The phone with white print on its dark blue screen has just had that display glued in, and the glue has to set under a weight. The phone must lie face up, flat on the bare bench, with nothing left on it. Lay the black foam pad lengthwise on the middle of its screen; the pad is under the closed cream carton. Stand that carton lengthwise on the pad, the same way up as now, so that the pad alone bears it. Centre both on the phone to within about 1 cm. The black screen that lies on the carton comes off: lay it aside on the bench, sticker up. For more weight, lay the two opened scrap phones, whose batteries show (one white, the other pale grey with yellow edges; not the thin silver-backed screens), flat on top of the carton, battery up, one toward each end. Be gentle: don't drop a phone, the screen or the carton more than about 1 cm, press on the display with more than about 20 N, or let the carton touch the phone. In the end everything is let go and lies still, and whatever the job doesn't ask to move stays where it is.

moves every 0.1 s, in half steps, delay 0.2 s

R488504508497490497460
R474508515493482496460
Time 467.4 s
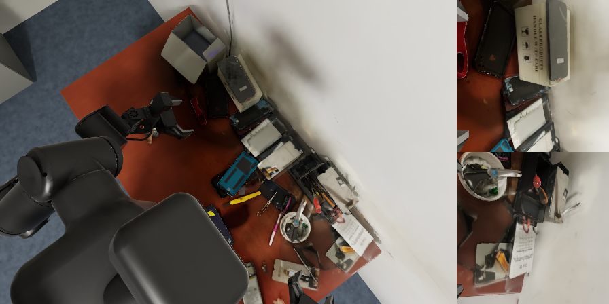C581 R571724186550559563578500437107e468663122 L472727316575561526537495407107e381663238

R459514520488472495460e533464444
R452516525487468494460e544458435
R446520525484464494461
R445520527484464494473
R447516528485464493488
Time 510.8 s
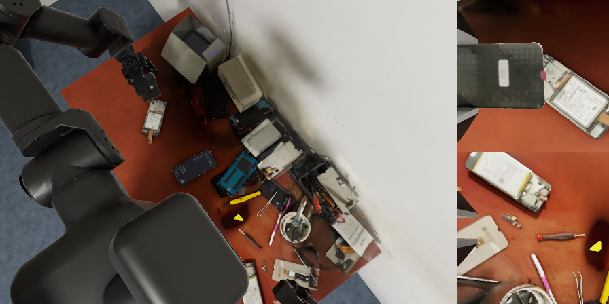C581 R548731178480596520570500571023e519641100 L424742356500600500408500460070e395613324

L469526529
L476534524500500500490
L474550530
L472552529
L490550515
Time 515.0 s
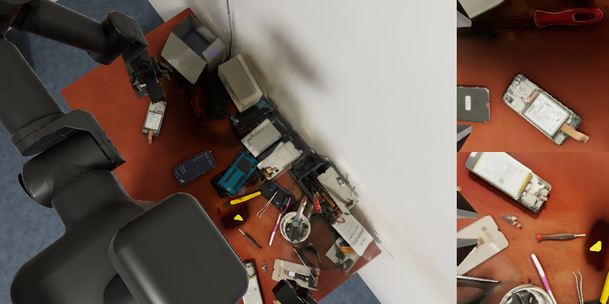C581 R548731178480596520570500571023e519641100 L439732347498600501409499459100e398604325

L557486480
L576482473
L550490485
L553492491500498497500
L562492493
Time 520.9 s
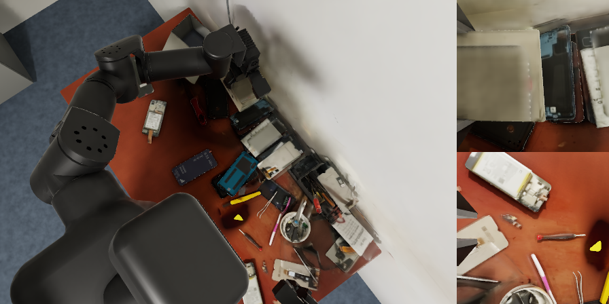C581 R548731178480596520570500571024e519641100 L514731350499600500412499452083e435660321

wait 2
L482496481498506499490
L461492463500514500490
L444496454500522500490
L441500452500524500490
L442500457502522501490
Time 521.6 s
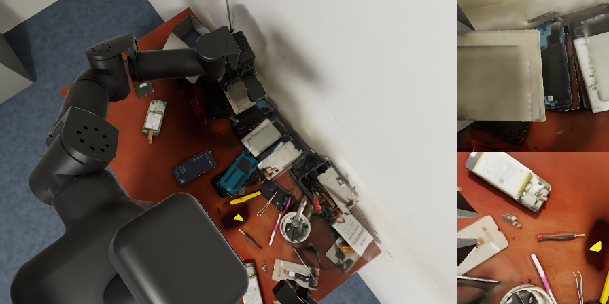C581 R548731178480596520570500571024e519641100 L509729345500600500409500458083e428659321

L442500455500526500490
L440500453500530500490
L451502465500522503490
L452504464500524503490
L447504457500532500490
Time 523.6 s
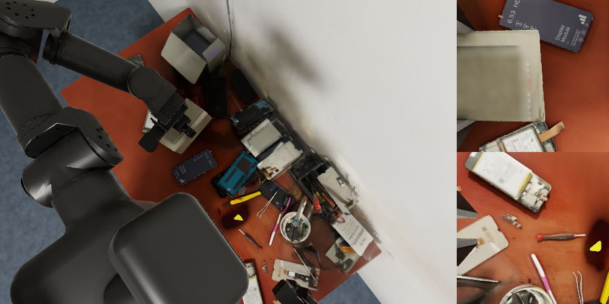C581 R548731178480596520570500571024e519641100 L461732307502600502423500564083e396625324

L464538471497520503490
L482546484497508503490
L497534495
L498516493
L498504496499500502520
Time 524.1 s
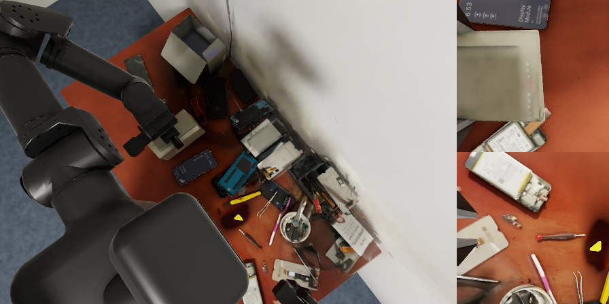C581 R548731178480596520570500571024e519641100 L452739301501600502437499577083e396626324

L497502497500500500520
L498502499500498500516
L498502499500500500505
L497502497
hold
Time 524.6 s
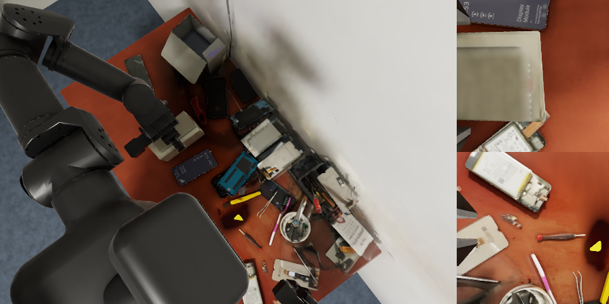C581 R548731178480596520570500571024e519641100 L453740301501600501436500577103e396628323

hold
L500476500
L500450500
L502436504
L502434507
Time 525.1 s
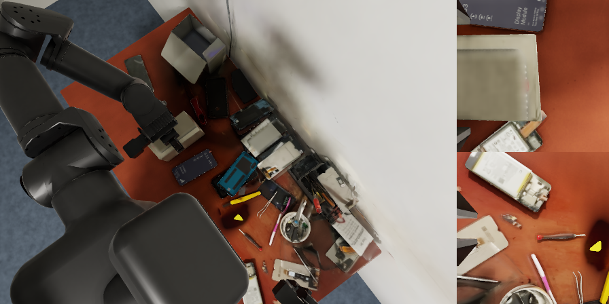C581 R548731178480596520570500571024e519641100 L452738300501600501436500577103e395626324

L502460507
L502486507
L503498503
L504498501
L503498500
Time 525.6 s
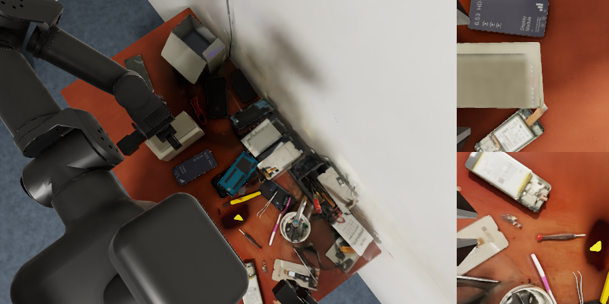C581 R548731178480596520570500571024e519641100 L452728301501600501437499577103e395616325

hold
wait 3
L512500513499490502475
L526500525499480502475
L544500544501472498481
L553502549501466498495
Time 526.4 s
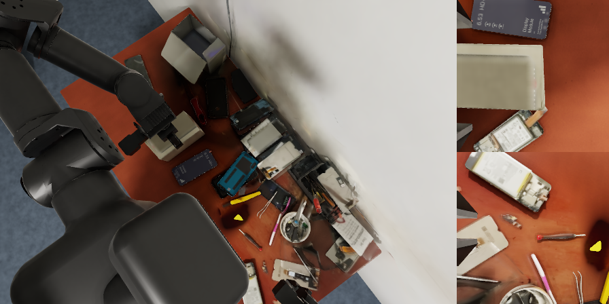C581 R548731178480596520570500571024e519641100 L453728302500600500433500574090e396617325

L558502553501464498500
L559502551501464498500
L558502553501462498500
L559504551500462497500
L559506551500464497500
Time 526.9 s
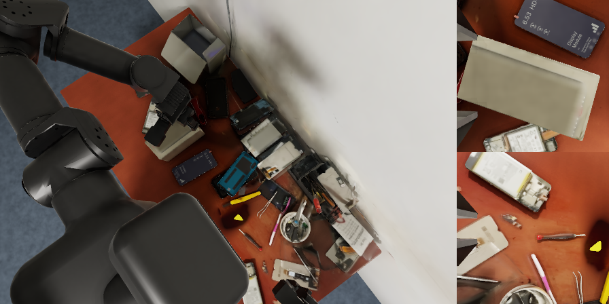C581 R548731178480596520570500571024e519641100 L465728313499600501414499550078e397626325

L560508550501464498500
L560510550501462498500
L561512545500462497500
L539508528498478499500e518546492
L539512526498480499500e522550487
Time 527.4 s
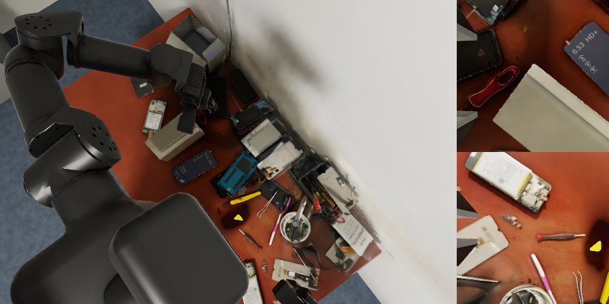C581 R548731178480596520570500571024e519641100 L479730326499600501402499519078e402638324

L545520537500470500500
L536516526498478499500
L540514527500478497500
L547520538500470500500
L540516527500478500500
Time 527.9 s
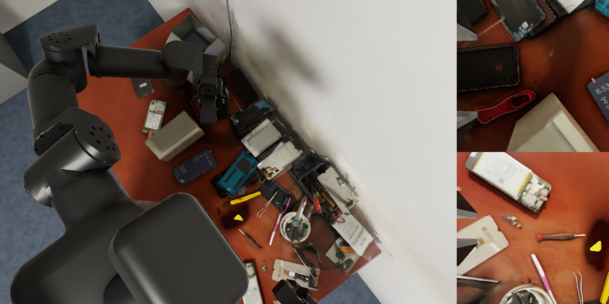C581 R548731178480596520570500571024e519641100 L488734333500600501400500498078e409650322

L540518527498478499500
L546528535500472500500
L540524527500478500500
L541524523498478499500
L545530534500472500500
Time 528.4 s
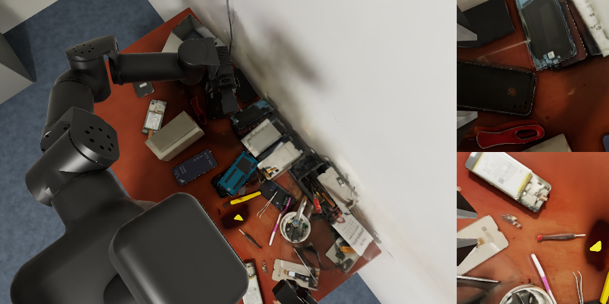C581 R548731178480596520570500571024e519641100 L498739342500600500403500476078e419659320

L541528525500478500500
L537524519500482500500
L531524522500482500500
L530522518500484500500
L525516514500488500500
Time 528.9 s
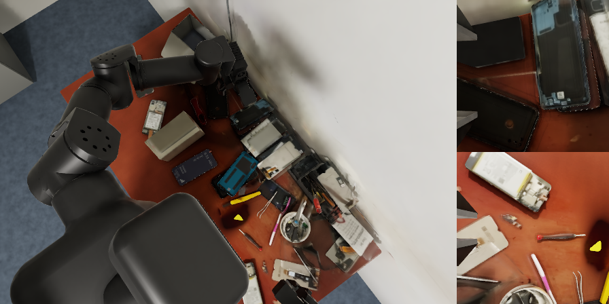C581 R548731178480596520570500571024e519641100 L507745349500600500410500457078e431664317

L521514510500492500500
L512508508
L509508505500496500500
L509508505500494500500
L510508504
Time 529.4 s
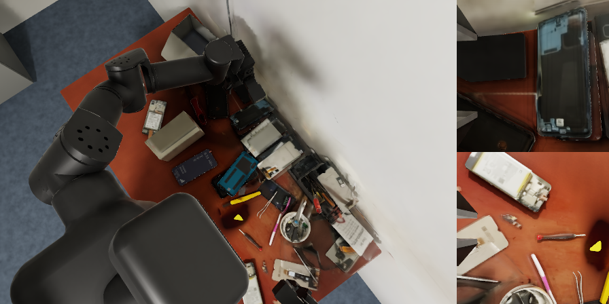C581 R548731178480596520570500571024e519641100 L512748352500600500414500450078e439666316

L509508505500496500500
L509508505500496500500
L509508505500496500500
L507506504500496500500
L504504501
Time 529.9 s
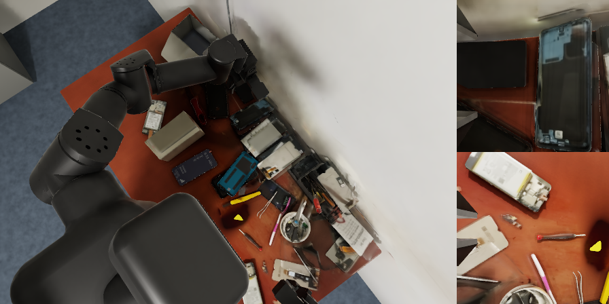C581 R548731178480596520570500571024e519641100 L514750353500600499416500446078e442666315

hold
hold
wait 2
L506524505
L515544510
L513546506
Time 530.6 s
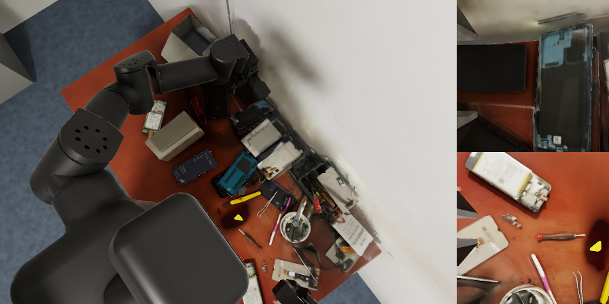C581 R548731178480596520570500571024e519641100 L515751354500600500417500445078e444666315

L510538504502500501500
L504522501
L503510497
L500502500500502500472
L500500500500502500472
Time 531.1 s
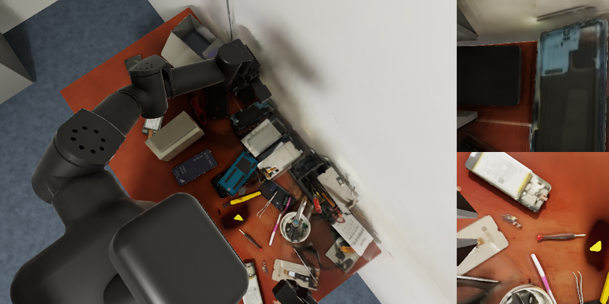C581 R548731178480596520570500571024e519641100 L517760355499600500417500444078e453667312

L500500500500500500480
L497500500500500500489
L497500500500500500489
L500500500500500500489
L498486499
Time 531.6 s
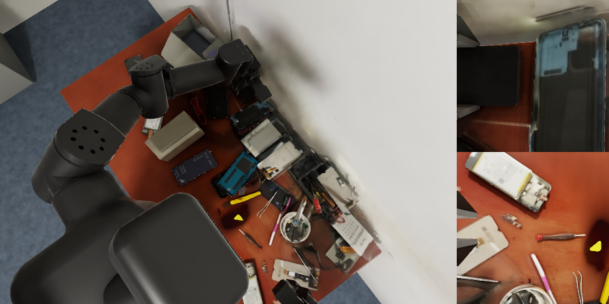C581 R548731178480596520570500571024e519641100 L517760355500600500417500445062e452667313

L497472497
L496460499
L494456498
L495454496
L495456496
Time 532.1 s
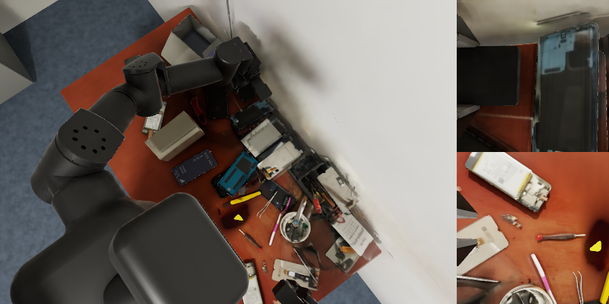C581 R548731178480596520570500571024e519641100 L516754355499600501416500445062e448666314

L497476497
L497492500
hold
hold
hold
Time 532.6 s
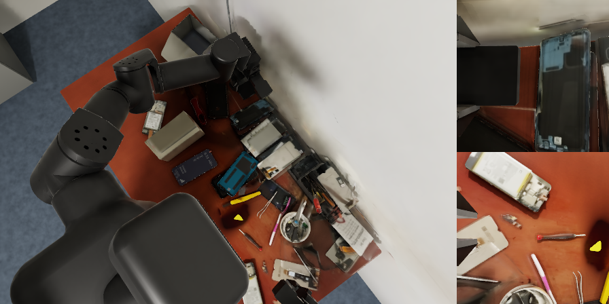C581 R548731178480596520570500571024e519641100 L516748354499600501416500445062e443666316

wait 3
L483492477500508500490
L463484454500516500490
L469492465500512500490
L469498462500514500490
L468492448500522500490
L459490438499526502490
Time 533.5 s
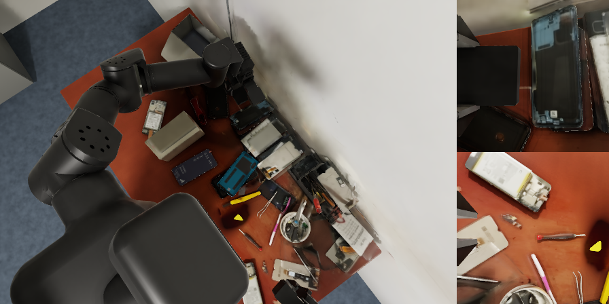C581 R548731178480596520570500571024e519641100 L511745348500600501412500452062e434666316

L461494435499528502490
L465498430500532500490
L476502445502526501490
L479504445502528501490
L483502435500534500490
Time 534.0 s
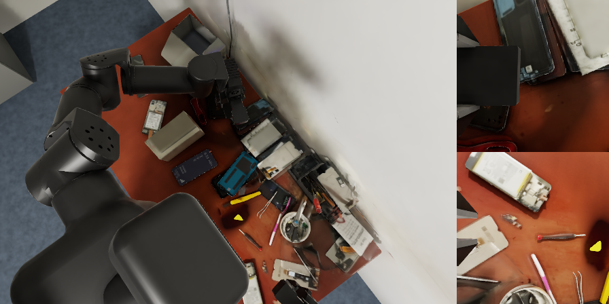C581 R548731178480596520570500571024e519641100 L503743333501600500404501473062e422664317

L487504451500524500490
L487506451500526500490
L486506440500534500490
L490506454499524502490
L491504455500524500490
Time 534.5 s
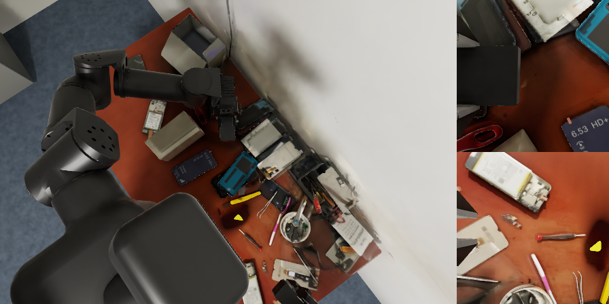C581 R548731178480596520570500571024e519641100 L500743320501600501400501498062e418662317

L490504441503534500490
L491504452500524500490
L489506451499524502490
L487506441500534500490
L481506428500540500490
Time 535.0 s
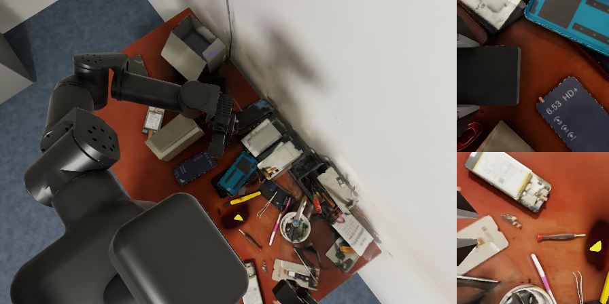C581 R548731178480596520570500571024e519641100 L498744308500600501402500521062e417662316

L477504429500540500490
L467506434500540500490
L460508436500540500490e484502491
L449510443499540502490e477498493
L444510446499538502490
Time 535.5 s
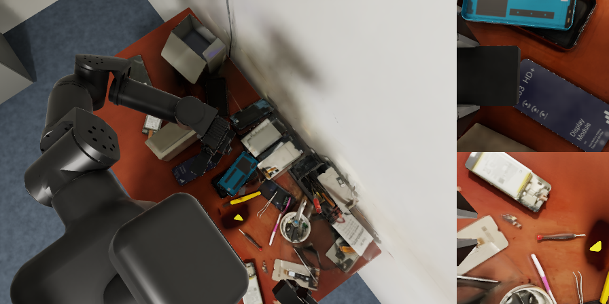C581 R548731178480596520570500571024e519641100 L492745292501600501415500553062e415662316

L461506469500522500490
L457506470499522502490
L444508467500530500490
L450508470500526500490
L451518471499524502490
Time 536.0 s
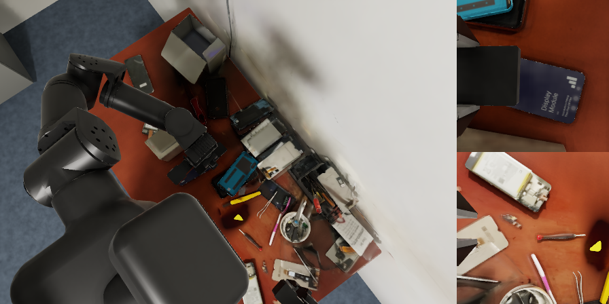C581 R548731178480596520570500571024e519641100 L481747282501600501432500573062e411661315

L448530468499528502490
L454526473499522502490
L476534485499510502490
L491546495
L494536495
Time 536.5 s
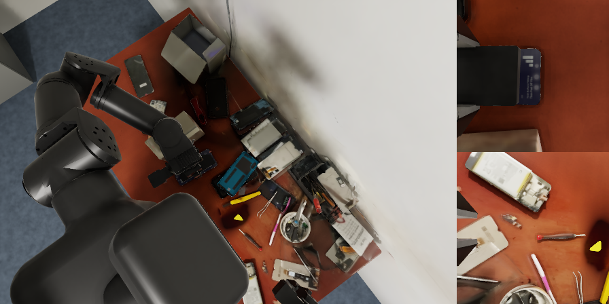C581 R548731178480596520570500571024e519641100 L470752276501600501448500586062e407659315

L495516496
L500504497500500500516
L500502497500500500516
L500502497500500500512
hold
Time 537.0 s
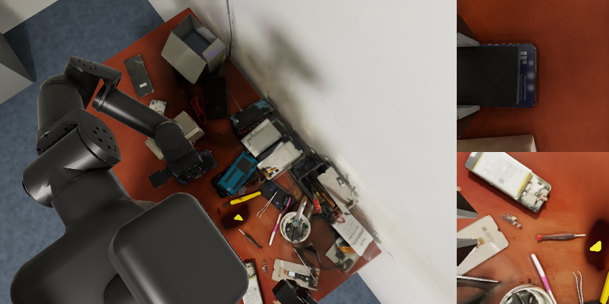C581 R548731178480596520570500571024e519641100 L469757275501600501449500586068e408661314

hold
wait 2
L499474502
L499446502
L503412503
L505394504
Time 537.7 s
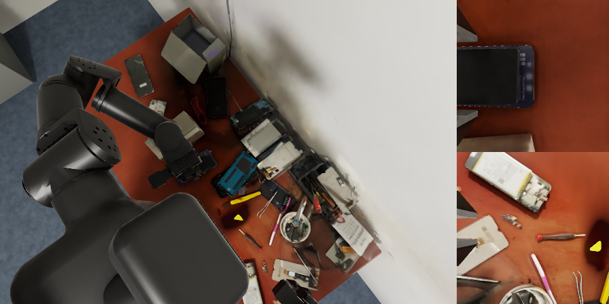C581 R548731178480596520570500571024e519641100 L468754275500600500449500586076e407660314

L506404505e483464517
L506422505e485472511
L502458501
L502484501
hold
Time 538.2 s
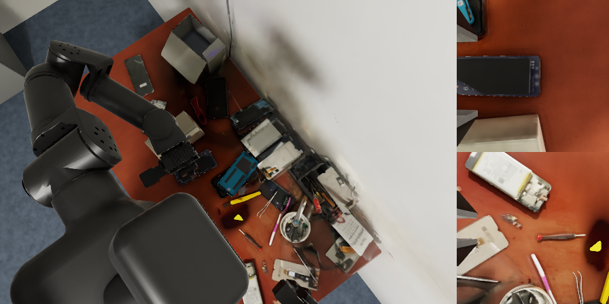C581 R548731178480596520570500571024e519641100 L469734275501600501449500586076e404652318

hold
hold
L490480515500500500524
L478462531500498500524
L468478552500494500517
L462502562502490501500
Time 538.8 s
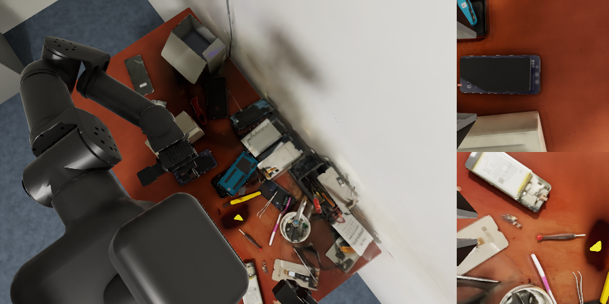C581 R548731178480596520570500571024e519641100 L468730276501600500448500586089e402648320

L458514567503490503500
L459514562502490501500
L466512555502492501500
L471512546503494503500
L477510536502494501500
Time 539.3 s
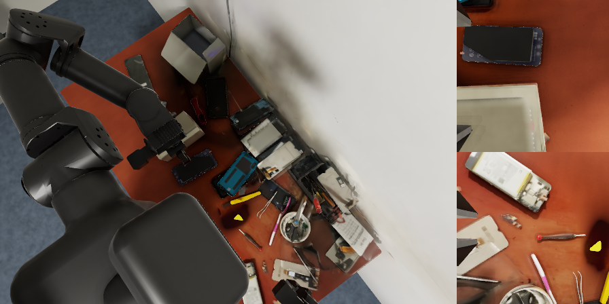C581 R548731178480596520570500571024e519641100 L459730290501600499442501581100e397631323

L481508528
L487504518
L491504513502498501500
L491504513
L490506515500496500500
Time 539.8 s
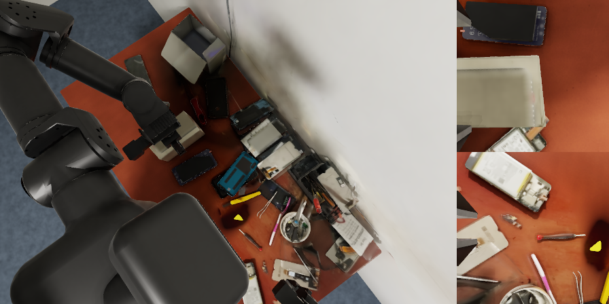C581 R548731178480596520570500571024e519641100 L455732297501600500439500579100e396625324

L490504512
L491504511
L492504509
L491504511500498500500
L492504509
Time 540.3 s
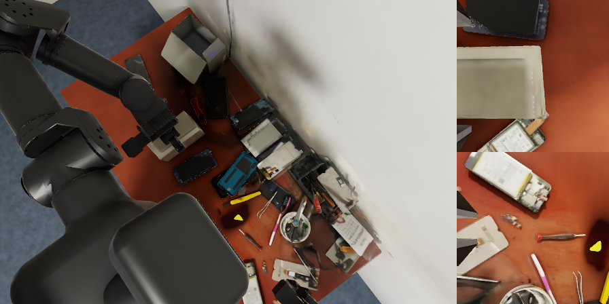C581 R548731178480596520570500571024e519641100 L454733299501600500438500578100e396623324

L495502506
hold
hold
hold
hold
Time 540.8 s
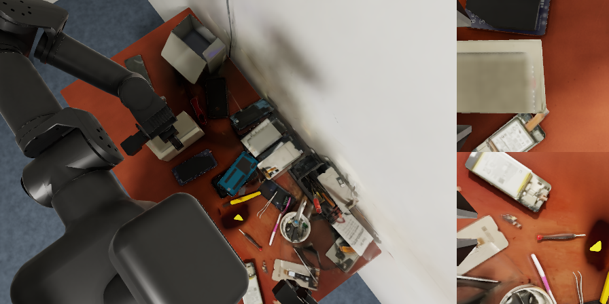C581 R548731178480596520570500571024e519641100 L453733301501600500437500578100e395622324

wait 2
L497520500
L497540500
L498544496
L500538494
L501522496
L500510497
L501502498499500502470
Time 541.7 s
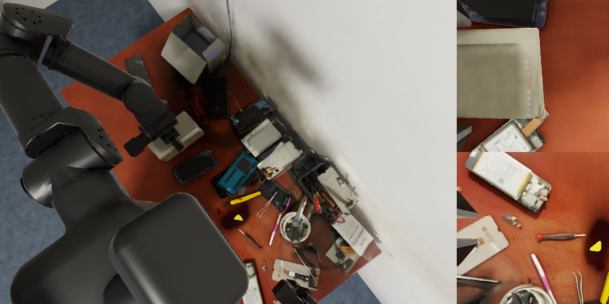C581 R548731178480596520570500571024e519641100 L452741301501600501437500578100e396628323

L501502498499500502470
L503500500500500500477
L503502503501500498484
L503502503501500498485
L504500501501498498485
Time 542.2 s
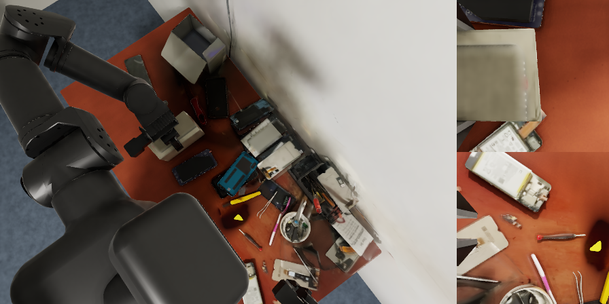C581 R548731178480596520570500571024e519641100 L452742300500600500437500578086e396629323

L504484501
L504468501
L502454501
L506450505
L505468504
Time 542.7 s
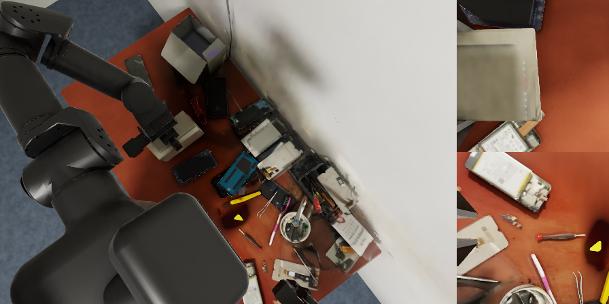C581 R548731178480596520570500571024e519641100 L451738300500600500436500577084e396626324

L506486505
L504496501
L504498501
L504498501
L504498501
L504498501
hold
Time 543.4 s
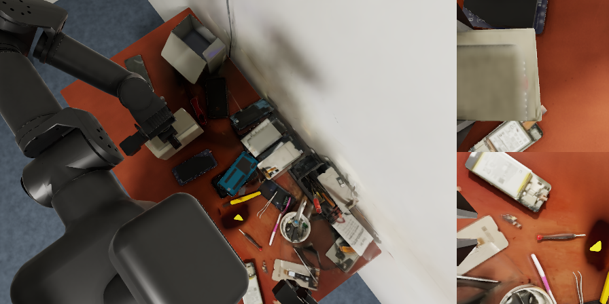C581 R548731178480596520570500571024e519641100 L452733301500600500437500577084e395621324

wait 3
L514498475500504500490
L529496451500508500490
L542496433496512499490
L542496433497512497490
L545496433498510499490
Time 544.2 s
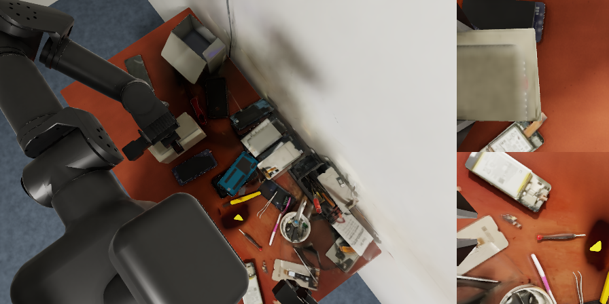C581 R548731178480596520570500571024e519641100 L455733295499600501440499580084e396627324

L543496432498510499490
L545496427497510497490
L538496435497510497490
L528512453497508497490
L518530470
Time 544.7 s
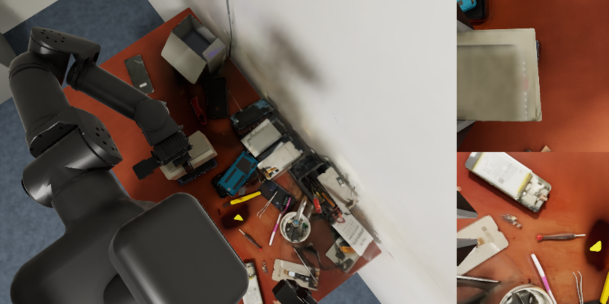C581 R548731178480596520570500571024e519641100 L465732280499600501447499585084e400644321

L505526488e504532483
L500512494e499518489
L498506499502500501519
L499504502502500501519
L498502499500500500516
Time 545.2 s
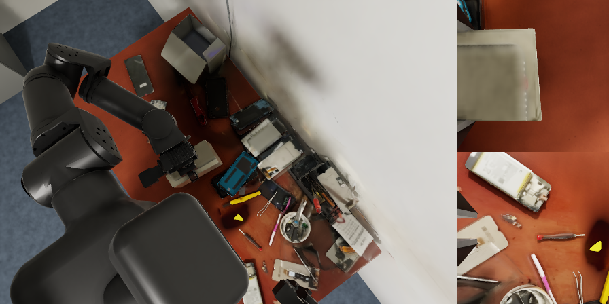C581 R548731178480596520570500571024e519641100 L468735275501600500449500586085e403653317

L497502500500500500505
hold
hold
hold
L500476500
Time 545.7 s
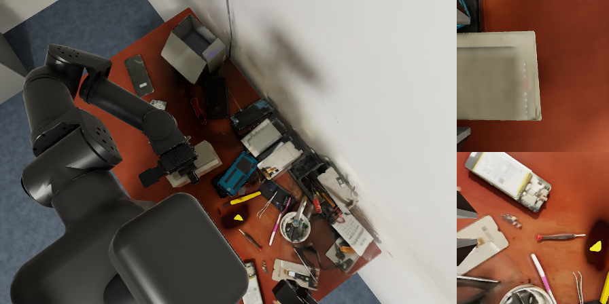C581 R548731178480596520570500571024e519641100 L468735274500600500450500586103e403653317

L500452500
L502438501
L503436503
L503462503
L505486504
hold
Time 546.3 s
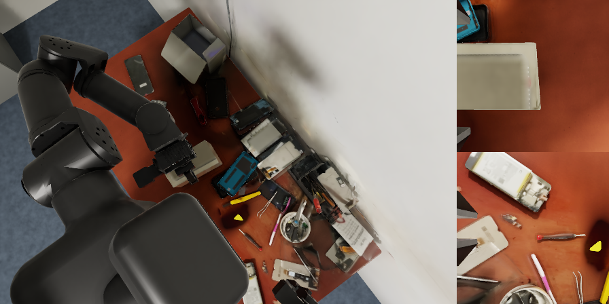C581 R548731178480596520570500571024e519641100 L468724274500600500449500586103e402648319

hold
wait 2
L484498521497492503471
L470498543493484505471
L456502563493478508478
L454506568495476509494
